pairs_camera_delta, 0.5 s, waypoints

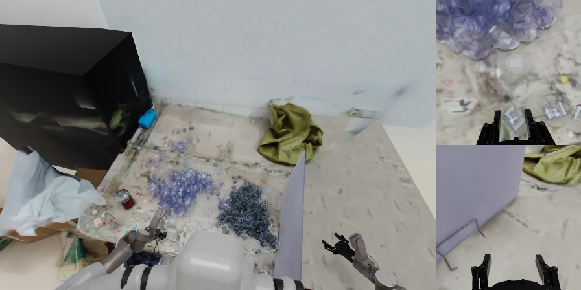R 548 458 1024, -33 -25 91, 91 -34 24, 70. L -319 498 1199, 17 26 95, 91 34 -26, 37. Camera 1290, 1 -62 -78

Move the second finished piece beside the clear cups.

L: position x=-52 y=-59 z=+57 rotation rx=+0.6 ry=-3.0 rz=-2.7 grip=-7
